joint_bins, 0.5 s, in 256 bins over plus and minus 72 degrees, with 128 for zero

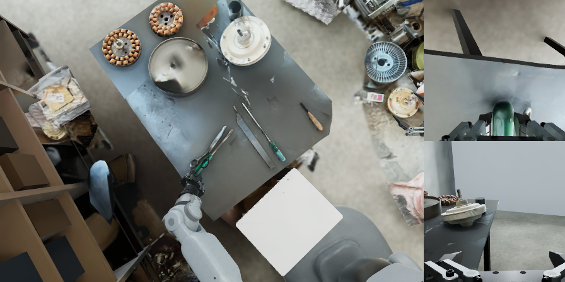R joints -73 47 50 119 46 -34 -10, 540 -333 202, 93 24 -27, 25 -97 1, 101. L joints 138 57 -55 -44 103 11 -47, 695 361 20, 35 -33 -87, 92 29 26, 25. Camera 684 300 1266, 7 -4 -100, -51 -86 0

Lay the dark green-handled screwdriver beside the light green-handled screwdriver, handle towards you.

128 128 128 128 128 128 128 255 112 125 137 114 127 127 128 0
